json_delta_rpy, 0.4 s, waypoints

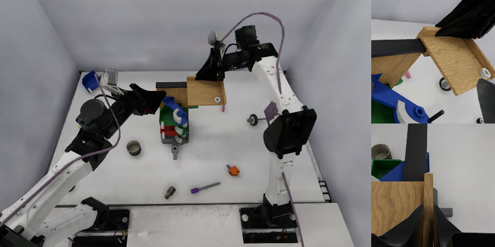R 432 -53 302, -1 97 -23, 100 1 0, 8. L 321 99 341, 83 -55 7, -49 -67 56, 92. Camera -109 9 852, 53 -2 -85, -2 -100 1

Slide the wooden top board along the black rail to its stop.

{"right": {"position": {"x": 0.0, "y": 15.0, "z": 0.0}, "rotation": {"roll": -0.8, "pitch": -0.3, "yaw": 0.0}, "grip": 0.00}, "left": {"position": {"x": 0.0, "y": 0.1, "z": -0.1}, "rotation": {"roll": 0.0, "pitch": 0.1, "yaw": -0.3}, "grip": 1.00}}
